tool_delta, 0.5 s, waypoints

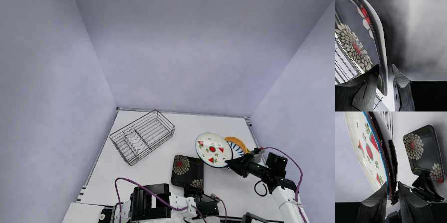R 321 686 285, -61 44 67, 27 90 -34, 16. L 122 878 221, 12 69 71, -13 72 -68, 20. Camera 896, 1 73 68, 100 -1 0

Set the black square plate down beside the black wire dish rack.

R499500499499500499484 L500499501501500499480
